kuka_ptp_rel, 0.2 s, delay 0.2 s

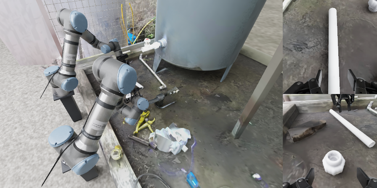R joints -66 -136 -123 22 135 -48, 493 -15 76, 6 81 -59, 100 -7 0, 88. L joints -60 -121 -109 -46 63 105, 596 346 76, 13 -45 -88, -96 -28 0, 59. Camera 188 -794 958, 32 63 -71, 89 -46 0

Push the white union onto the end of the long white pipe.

R: PTP_REL {A1 1.09, A2 -2.15, A3 1.35, A4 1.67, A5 -0.62, A6 1.26}
L: PTP_REL {A1 -0.04, A2 -1.93, A3 -0.01, A4 1.96, A5 0.00, A6 -0.04}
L: GRIP(58.2)
